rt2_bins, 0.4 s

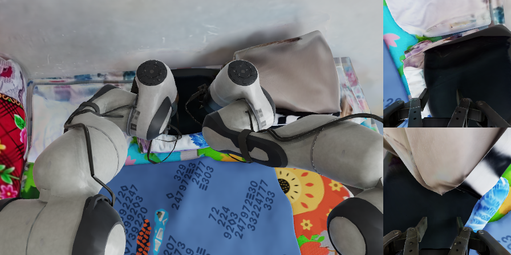R 745 7 119, 28 17 -95, -82 -47 -33, 57. L 735 126 120, 27 -6 -96, 93 -22 28, 56. Camera 120 83 1106, 51 -2 -86, -5 -100 0

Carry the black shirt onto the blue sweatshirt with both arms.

0 128 128 119 128 128 128 90 128 128 119 128 128 128 90
